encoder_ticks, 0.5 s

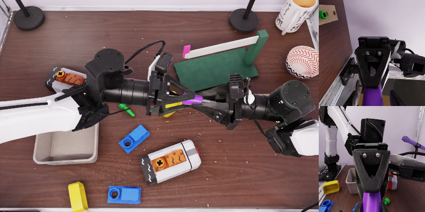R joints 31 98 32 75 -53 6, 255 -85 219, 8 99 7, 100 -9 2, 21. L joints -48 111 66 37 47 -83, 257 -63 223, -8 -99 -9, -3 -9 100, 40. Camera 3 0 723, 43 0 -90, 0 -100 0
2404,3162,2411,2897,1441,2112,21,1505,3307,2800,2463,2578,1108,40

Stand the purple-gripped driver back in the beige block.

2403,3161,2410,2906,1440,2112,0,1539,3260,2749,2460,2624,1118,40
